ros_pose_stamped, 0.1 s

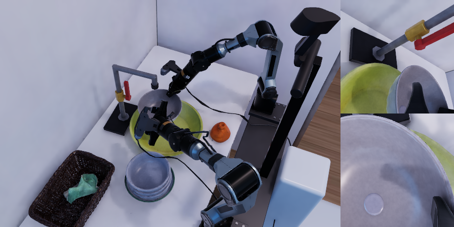R 365 -113 136, 46 21 -86, -8 -96 -27, 6. L 345 118 255, 79 -45 -41, -1 -68 74, 49. Camera -46 754 1186, 27 -57 -78, -90 -43 0
right_pose: {position: {x: 0.3652, y: -0.1133, z: 0.1357}, orientation: {x: -0.962, y: 0.069, z: -0.233, w: 0.125}}
right_gripper: {position: 0.0055}
left_pose: {position: {x: 0.3453, y: 0.1184, z: 0.2548}, orientation: {x: 0.820, y: 0.174, z: 0.406, w: 0.363}}
left_gripper: {position: 0.0493}

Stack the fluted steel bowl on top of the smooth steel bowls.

right_pose: {position: {x: 0.3685, y: -0.1102, z: 0.1358}, orientation: {x: -0.961, y: 0.070, z: -0.234, w: 0.126}}
right_gripper: {position: 0.0000}
left_pose: {position: {x: 0.3134, y: 0.1319, z: 0.2521}, orientation: {x: 0.880, y: 0.186, z: 0.337, w: 0.277}}
left_gripper: {position: 0.0498}
